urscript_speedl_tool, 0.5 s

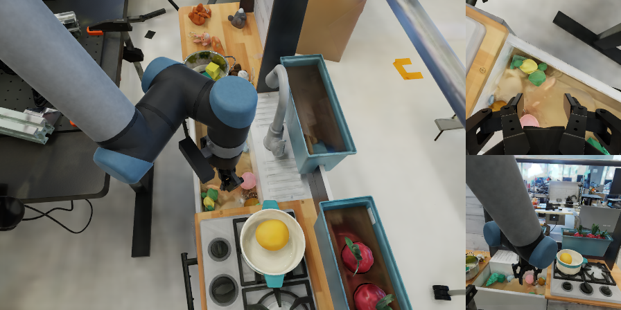R -28 659 282, -13 99 -3, -57 -4 82, 52. Camera 669, 1 89 46, 100 -1 0

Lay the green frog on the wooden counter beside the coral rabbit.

speedl(in_tool([0.011, -0.011, 0.013, -0.01, 0.00, 0.02]), a=5)
rq_move(100)
